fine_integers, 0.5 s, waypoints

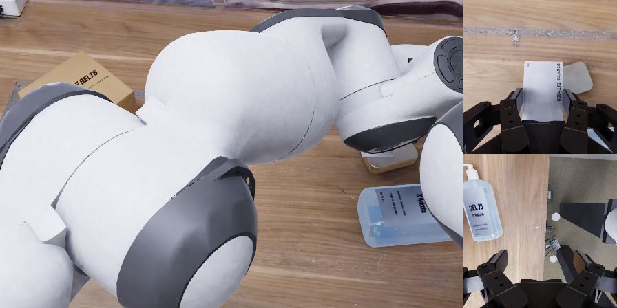R 327 -246 310, -3 0 -100, -100 -2 3, 85. L 617 -199 118, 39 7 -92, 7 -100 -4, 50. Camera 21 -5 889, 57 5 -82, 9 -100 0
32669,-24615,30982,22279,-21813,-282,8490,61706,-19876,11801,-30202,-971,-6157,4978

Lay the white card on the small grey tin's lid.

32666,-24614,30979,22278,-21812,-283,8490,64748,-24581,7746,-30240,-988,-6115,980
